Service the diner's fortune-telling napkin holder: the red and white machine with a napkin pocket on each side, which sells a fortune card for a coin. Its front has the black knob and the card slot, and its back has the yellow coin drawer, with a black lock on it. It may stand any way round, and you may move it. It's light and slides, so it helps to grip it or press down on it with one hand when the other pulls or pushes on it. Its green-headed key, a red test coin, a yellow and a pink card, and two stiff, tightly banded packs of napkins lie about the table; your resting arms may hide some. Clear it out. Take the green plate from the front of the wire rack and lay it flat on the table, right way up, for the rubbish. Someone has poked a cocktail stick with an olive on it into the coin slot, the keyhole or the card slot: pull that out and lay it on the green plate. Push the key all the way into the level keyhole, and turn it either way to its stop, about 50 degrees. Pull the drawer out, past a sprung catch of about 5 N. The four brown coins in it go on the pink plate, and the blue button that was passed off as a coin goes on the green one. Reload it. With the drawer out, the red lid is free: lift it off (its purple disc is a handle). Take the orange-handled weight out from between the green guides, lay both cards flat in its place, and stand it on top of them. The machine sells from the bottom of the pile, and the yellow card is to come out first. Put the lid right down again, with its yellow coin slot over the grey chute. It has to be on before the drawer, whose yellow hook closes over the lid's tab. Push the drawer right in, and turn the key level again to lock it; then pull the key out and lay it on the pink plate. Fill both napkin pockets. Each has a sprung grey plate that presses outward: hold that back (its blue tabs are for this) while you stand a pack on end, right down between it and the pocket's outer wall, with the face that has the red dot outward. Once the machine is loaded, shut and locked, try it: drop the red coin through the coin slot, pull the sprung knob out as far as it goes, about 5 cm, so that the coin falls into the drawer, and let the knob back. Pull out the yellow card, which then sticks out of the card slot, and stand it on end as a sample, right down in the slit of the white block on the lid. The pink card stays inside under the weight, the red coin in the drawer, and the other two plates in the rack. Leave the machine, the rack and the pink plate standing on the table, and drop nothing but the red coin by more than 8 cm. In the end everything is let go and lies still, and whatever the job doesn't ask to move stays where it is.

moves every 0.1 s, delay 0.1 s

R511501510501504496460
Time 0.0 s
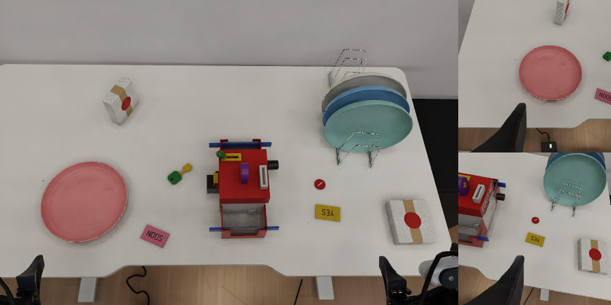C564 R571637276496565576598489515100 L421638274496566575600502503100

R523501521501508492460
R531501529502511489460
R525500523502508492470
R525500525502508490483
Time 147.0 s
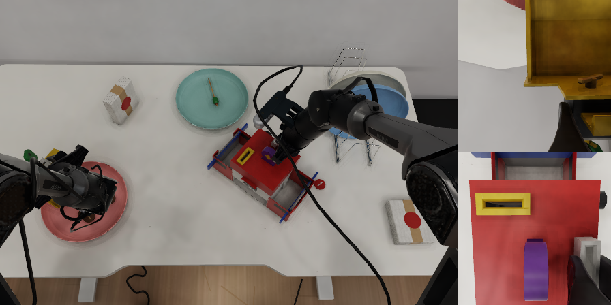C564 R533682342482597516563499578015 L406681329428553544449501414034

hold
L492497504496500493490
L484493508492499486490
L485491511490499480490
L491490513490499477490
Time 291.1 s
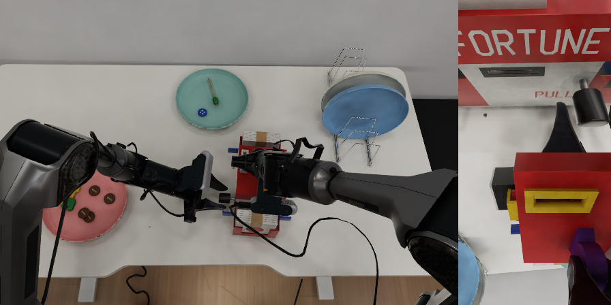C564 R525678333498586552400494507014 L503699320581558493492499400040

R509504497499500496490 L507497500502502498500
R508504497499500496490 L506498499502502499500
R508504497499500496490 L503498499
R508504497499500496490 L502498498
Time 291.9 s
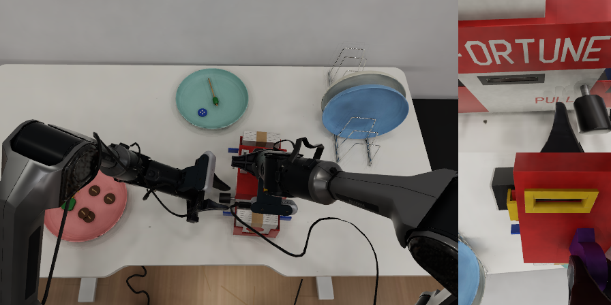C564 R525678333499585552400494507014 L505699320581558492491500400040

R508504497499500496490
R508504497499500496490
R508504497499500496490
R508504497498500496490
R508504497499500496490
R508504498499500496490
R507504498499500497490
R506504497499500497490
R506504498499500497490
R506504498499500497490 L486496501
R506503498 L471492502
R506503498499500497490 L464490502
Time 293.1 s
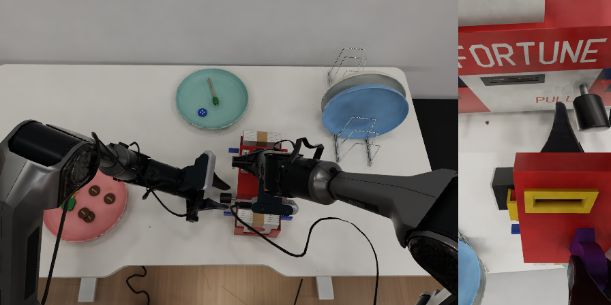C564 R525678333499585552400495507014 L504698320581558493490501400040

R506504498499500497490 L473480491499500499500
R506504498499500497490 L485469479498500497500
R506503498 L496478474498500497500
R506504498 L500492477498500497500
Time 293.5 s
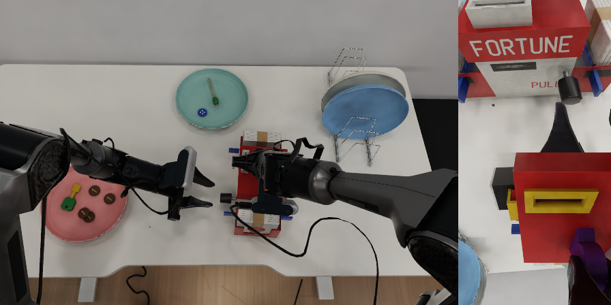C564 R525678333499585552400495507014 L496690318582556493491502400040

R506504498 L501503482
R506503498 L502505486
R506503498 L502505489499499499500
R506504498 L502505489499498498500
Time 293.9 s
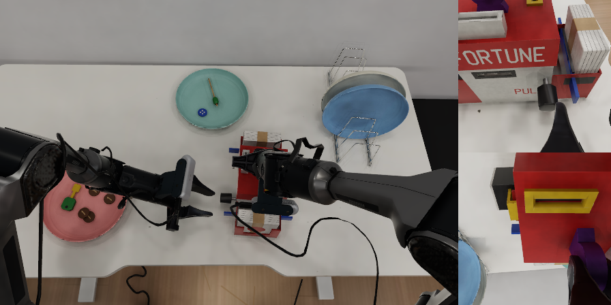C564 R525678333499585552400495507014 L497689312583555493491502400040

R506504498 L502505489
R506503497 L502506488
R505503498 L501506490
R505503498 L500505492
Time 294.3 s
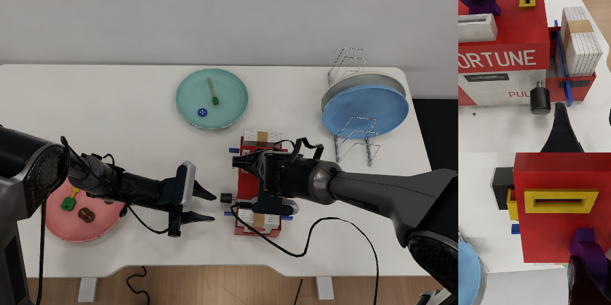C564 R525678333499585552400495507014 L497690310584553495492503400040

R505504497 L499505494
R505503498 L499504495
R505503498 L499504496
R505503498 L499504495497500500500
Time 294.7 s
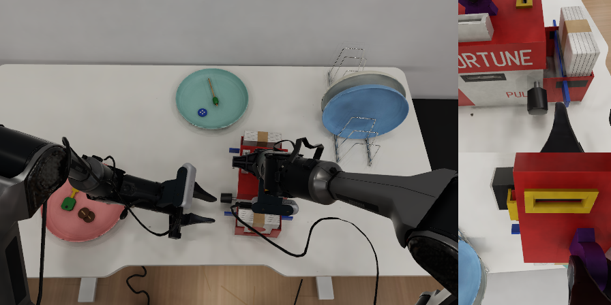C564 R525678333500585552400495507014 L498690309584553495492503400040

R505504497 L499503496
R505503498 L499502498
R505503498
R505503498
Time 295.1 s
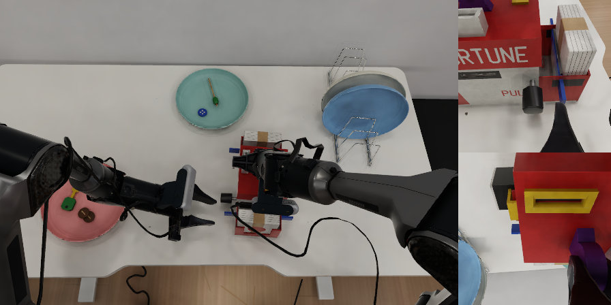C564 R525678333500585552400495507014 L497691308585553494492501400040

R505504497
R505503498
R505503498499500498524
R505503498499500498524
R504503498499500498517
R496501499
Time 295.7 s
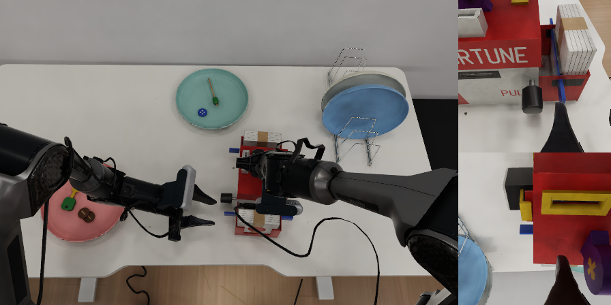C564 R528678333503586551400499507036 L497691308585553494492501400040

R496500499
R496500499
R496500499
R496500499
R496500499
R496487491
R495474483500500502500
R496470482
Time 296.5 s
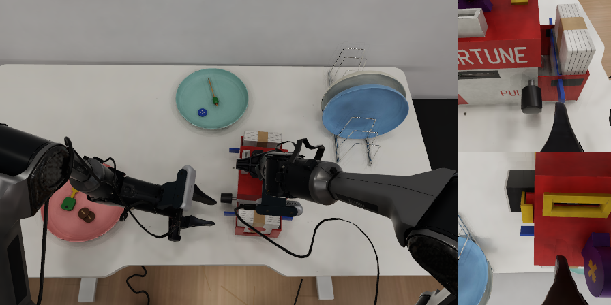C564 R528678331503586551400500507037 L497691308584553493492501400040

R498471481499504506500
R499474481497507509500
R501482481496511513500
R502488482495513517500
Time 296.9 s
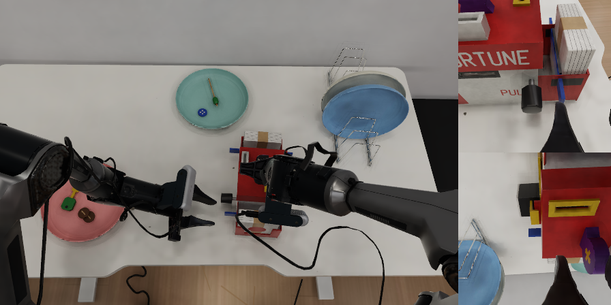C564 R531672323505589545401497516037 L497691308584553493492501400040

R500491484495515519490
R499491486495516521490
R496491487496516522495 L493491492506496504500
R495491488497515522500 L485482484511493509500
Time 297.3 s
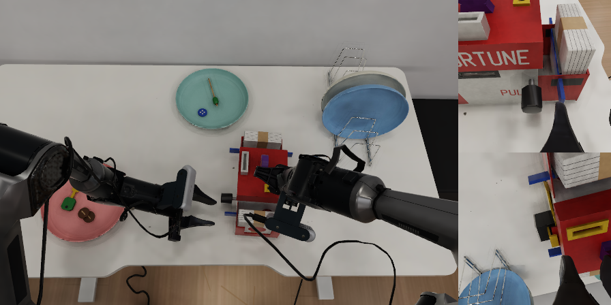C564 R536673315500594535407487536028 L497690308584553495493501400040

R496491490497515522500 L478476479516491513500
R497491492498515521500 L476475479518491515500
R502494501501515518500 L475475480519490516500
R506498510504515514500 L475475480519490516500
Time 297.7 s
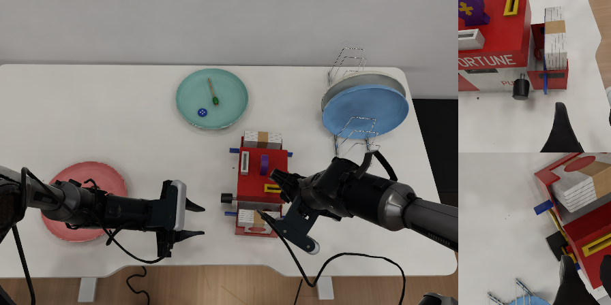C564 R539674308491596527419477554028 L490680300576564513501519402040

R512503522508513510500 L481479483515491515500
R516506530510511506500 L487482486511491513500
R514505531511509504500 L491487490508493511500
R515511528509507504500 L496495495503494512500
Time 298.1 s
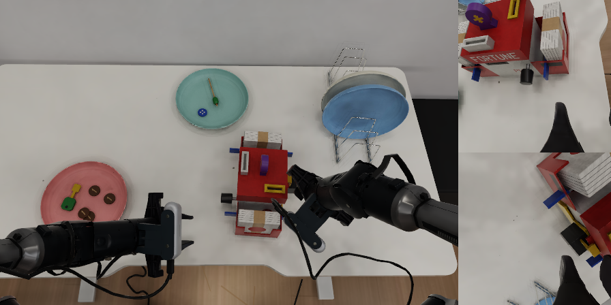C564 R545678312491595530428473563028 L487673295566570528504534406040

R516517526508505505500 L500503498499495514500
R514518525507504505500 L503504501497495513500
R507512525508507509500 L493506505498493515500
R500507525509512513500 L481512506499492520500
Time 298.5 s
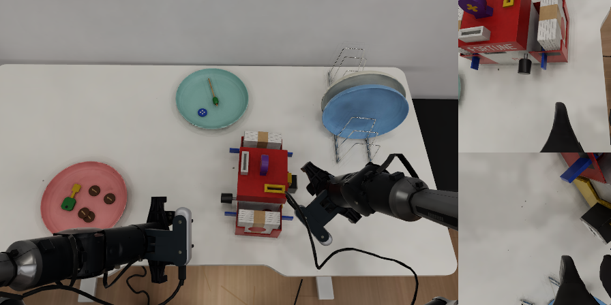C564 R554688317493594533434471569028 L486674294553579531504534406040

R496504525510517514500 L491506504500491521500
R495499521509513511500 L498501503500494514500
R494494517508507507500 L502498502500496507500
R494491515507503505500 L500499501499498503500
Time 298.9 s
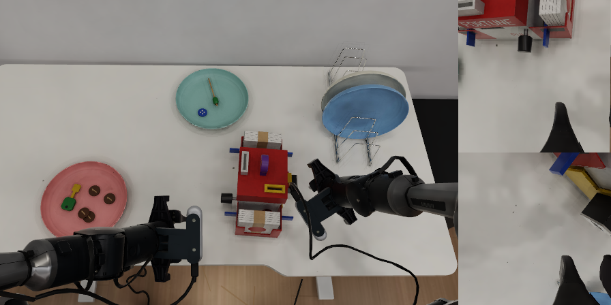C564 R554691319489592537446464576028 L484676295538586534504535406040

R494491514507501504500
R494491513506501503500
R494491513506500503500
R495492511505500503500
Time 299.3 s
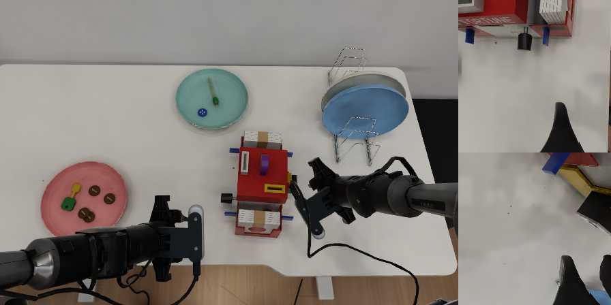C564 R553691320489592538449461577028 L484676295536587534505534406040

R496493509504500502500
R497494507503500501500
R498495505
R499496503
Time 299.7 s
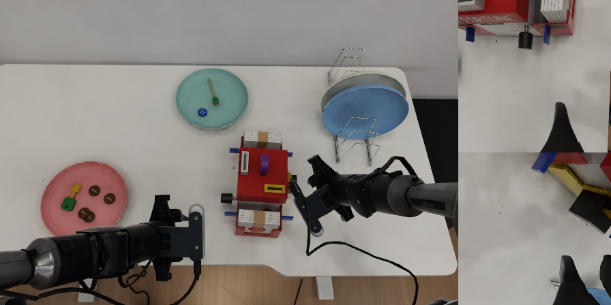C564 R553690322487590541449459576028 L484676295535587534505534406040

R499497502
R499498501
hold
hold
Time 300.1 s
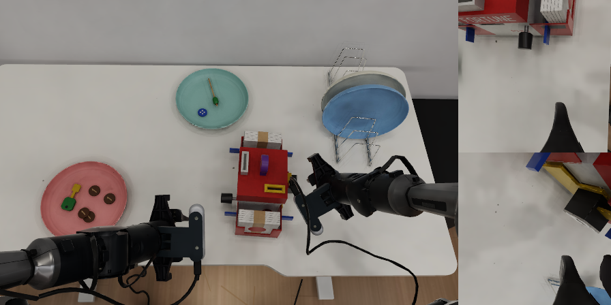C564 R552689322487590542449458575028 L484676295535587534505534406040

hold
hold
R501505501500503505500 L511500503498500502500
R502509501499507510500 L522500506495500504500
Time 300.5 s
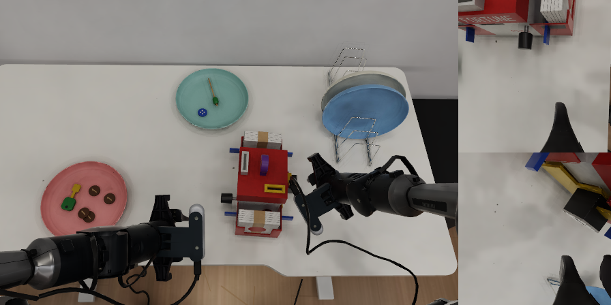C564 R552689323487589543450456575028 L485676295535588533505534406040

R504513500498510514500 L530499507493500505500
R505518496495510515500 L532500507492500506500
R504523487492508514500 L534504509490503506500
R504526481490507514500 L535507513487505505500
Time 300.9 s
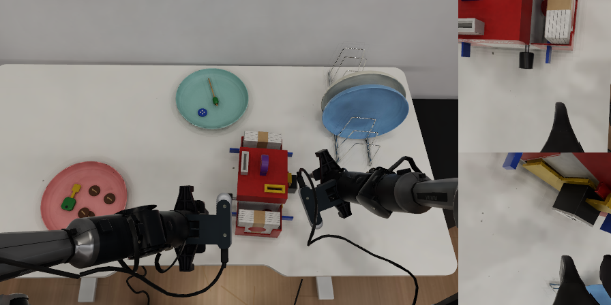C564 R553692325478587545466450580028 L496676299529592525503526403040

R503527477489505514500 L533509514486506503500
R501524474488504514500 L532509516485506502500
R498520472488503514500 L532509517485506503500
R496518471488503513500 L531508516486506503500
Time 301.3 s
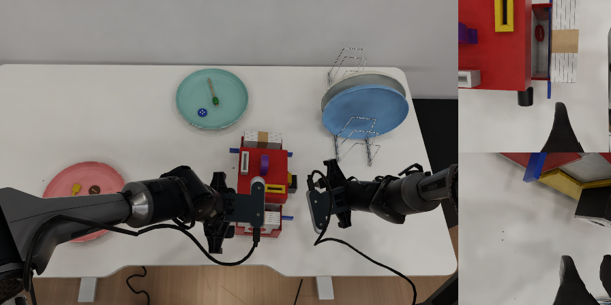C564 R554697321469587539477453585028 L508679303528596510495512401040

R493516467486503515500 L518505510490504502500
R491514464485504517500 L506502504495502501500
R488511461483504519500 L498501501
R486508460482504520500 L497500502
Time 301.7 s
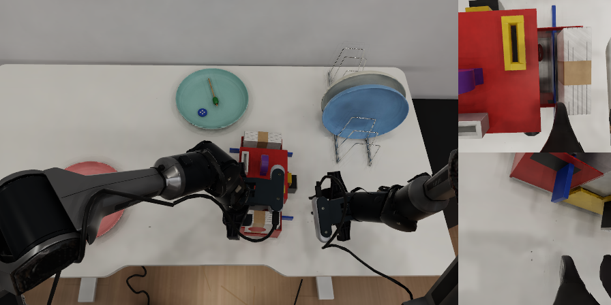C564 R552701312454584530490462592028 L514681306526597499491501400040

R485503459481505520500 L497499502
R484500459481505520500 L497499502
R488499469486503514500 L498499502
R489497472488502512500
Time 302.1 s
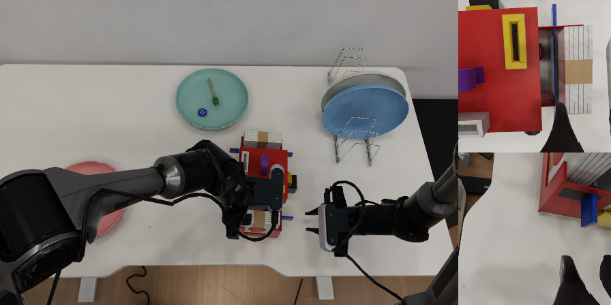C564 R548701303440578519501476597028 L514681306526597499491501400040

R489496473488502512500
R489495472487503513500
R491497477490502510500
R491496480491501508500
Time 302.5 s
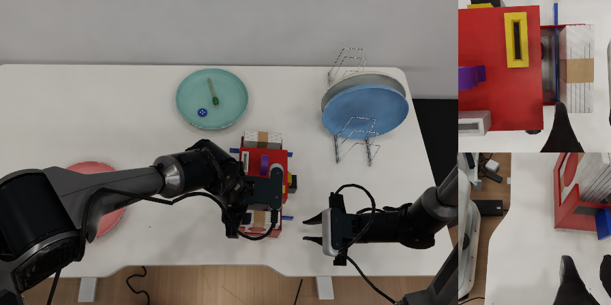C564 R546700298432572515506485599028 L514681306526597499492501400040

R492496481491501507500
R492495481491501508500
R492496481491501508500
R492495481491501508500
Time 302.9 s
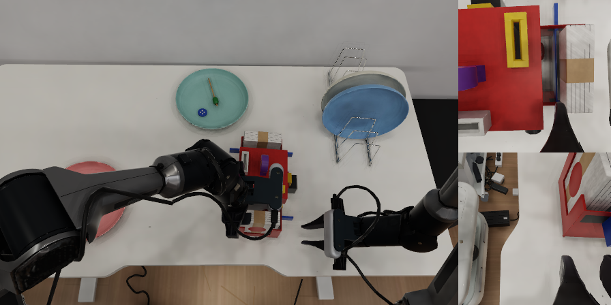C564 R544698296429569512508490599028 L514681306526597499492501400040

R492495481491501508500
R493496482492501507500
R494497485494501505500
R495498487495500503500
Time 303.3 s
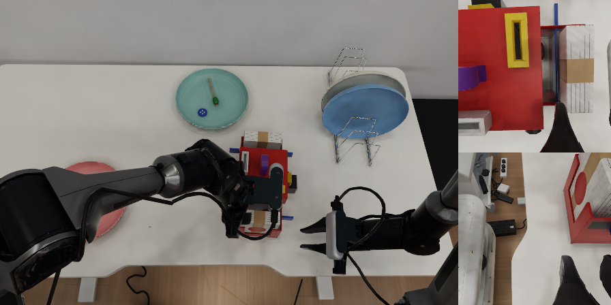C564 R543697294425566510510495599028 L514681307526596499492501400040

R496498488496500503500
R496499489496500503500
R496499489496500502500
R496499489496500502500
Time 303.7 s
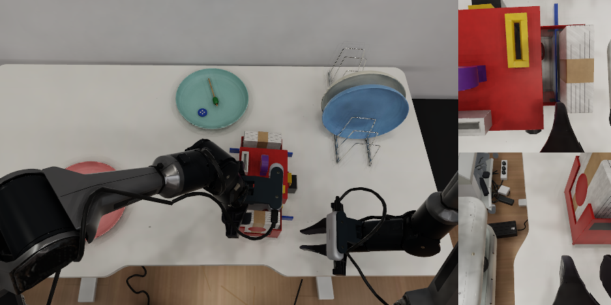C564 R543697293425566510510496599028 L514681307526596499492501400040

R497499492497499502500
R498499495
R499500497
hold
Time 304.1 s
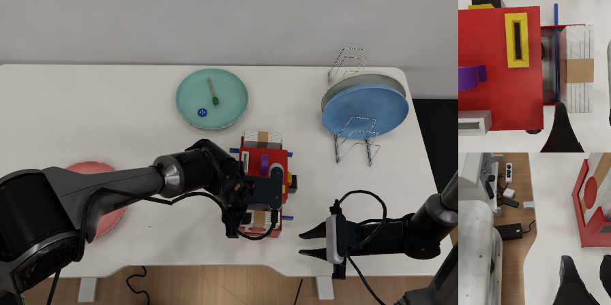C564 R542697291424565508509499600028 L514681307526596499492501400040

hold
hold
hold
R494506508 L503512498501499500500
R489511513 L506521497
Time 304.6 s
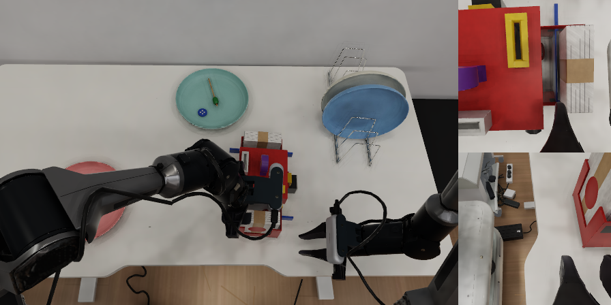C564 R542697290424564507509499600028 L514681306526596499492501400040

R487513517500499500500 L507526496502499500500
R489512521 L508525496
R491509520 L507521497
R493507517 L506517499
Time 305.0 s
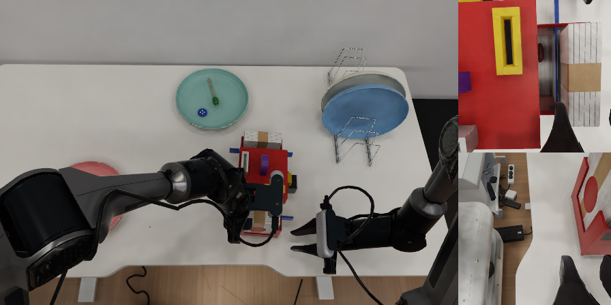C564 R538700294423564506508500600028 L515687306526597500492502400040

R495505514 L505514499
R497504513 L505512498
R498502513 L506512498
R499502513 L506512498
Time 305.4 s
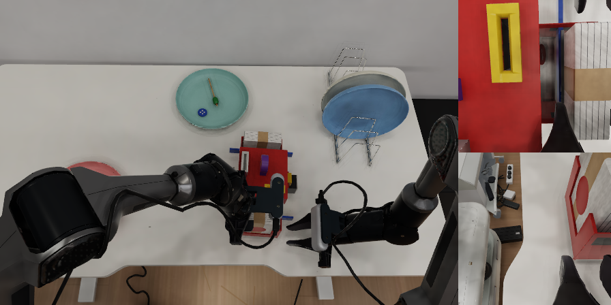C564 R537702297423564506508501600028 L516691306526597501492503400041

R499501513 L505509498
R500501512 L505506499
R499500509 L505504499
R499500506 L504503499
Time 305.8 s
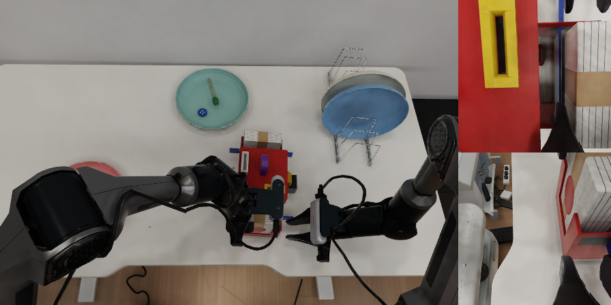C564 R537702300423564507510501600028 L516692306526597500493502400041

R499500505 L504503499501501499480
R499501505 L504503499501501499480
R500501505 L503503499500501499490
R500500504 L503503498500501499493
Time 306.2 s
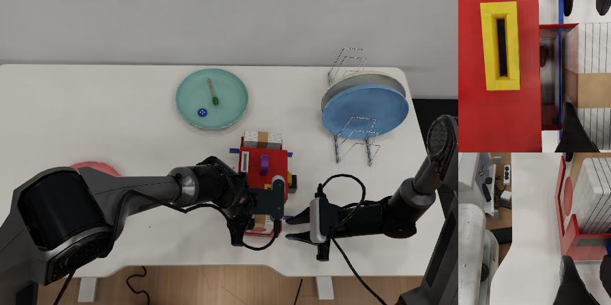C564 R537702300423564506509501600028 L516692306526597501493503400028

R500500503 L502503499500500500493
R500500502 L501503499500500500493
R501500502 L500503499
L501502499
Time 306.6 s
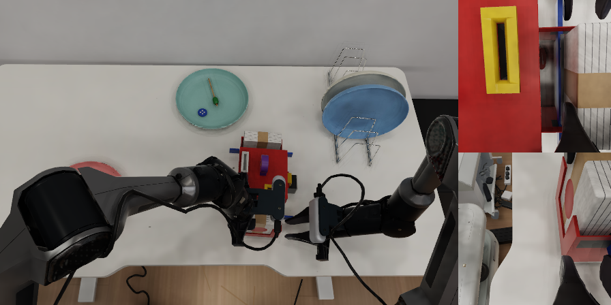C564 R537702300424564506508501600028 L517692306527596501492503400028

L500502499
L500502499
L500502499
L500502499
L500502499
L500502499
R500500501 L500498499
R500500502 L500493499
L500484499
L500475499
L499466499
